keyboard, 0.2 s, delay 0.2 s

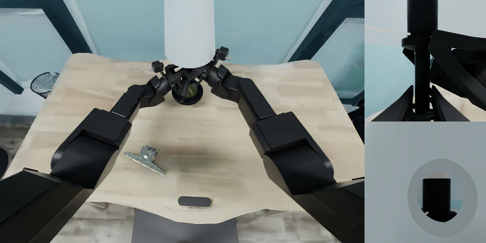R 13 351 439, -81 -38 45, 49 -1 87, 55. L 25 407 446, 81 -36 47, 50 -1 -87, 25. Base. Camera 625, 1 87 48, 100 -1 0

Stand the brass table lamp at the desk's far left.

R> d29 f3 s15 z3 L> a27 f3 w3 q5 x25 B 0 0 -0.1
